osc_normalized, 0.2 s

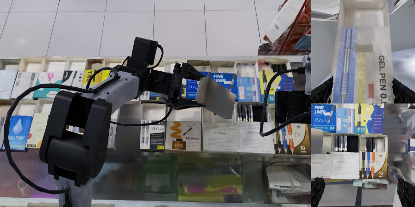R 315 -258 206, 44 -1 -90, -2 -100 0, 94. L 385 -54 158, -17 -97 -15, 94 -20 28, 63. Camera -16 19 846, 47 6 -88, 3 -100 -5

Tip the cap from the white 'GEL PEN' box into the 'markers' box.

[0.000, 0.000, 0.000, 0.000, 0.000, 0.000, -1.00, -0.005, -0.009, 0.008, 0.013, -0.014, -0.005, -0.22]
